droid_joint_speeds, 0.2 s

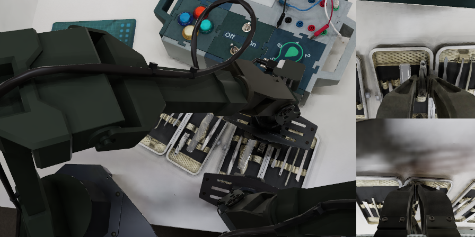R joints 88 23 43 -41 30 -42, 72 0 16, 29 0 -96, 22 97 7, 0. L joints -62 27 25 -1 38 -40, 161 -36 27, -4 1 -100, -37 -93 0, 9. Camera -4 -1 712, 28 19 -94, 5 -98 -18

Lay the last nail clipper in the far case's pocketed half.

[0.01, 0.00, 0.00, 0.00, 0.00, 0.01, 1.00, 0.00, 0.00, 0.00, -0.01, -0.01, -0.02, 0.68]
